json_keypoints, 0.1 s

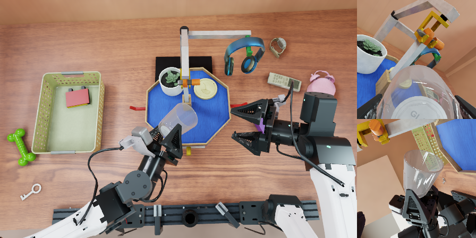R 219 -111 278, 29 91 -30, -42 -16 -89, 93. L 224 58 247, 91 -41 -5, -28 -70 65, 61. Camera 33 31 895, 32 0 -95, -2 -100 -1
{"right": {"points": [184.1, -219.8, 313.4, 243.0, -101.8, 328.3, 194.9, -119.5, 227.2]}, "left": {"points": [115.1, 107.5, 252.8, 212.7, 29.4, 273.9, 235.8, 86.4, 220.7]}}

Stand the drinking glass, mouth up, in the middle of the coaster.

{"right": {"points": [183.7, -216.8, 311.6, 240.3, -98.0, 328.4, 188.1, -113.2, 228.7]}, "left": {"points": [104.8, 89.2, 252.7, 207.9, 27.6, 272.5, 220.1, 51.9, 242.1]}}
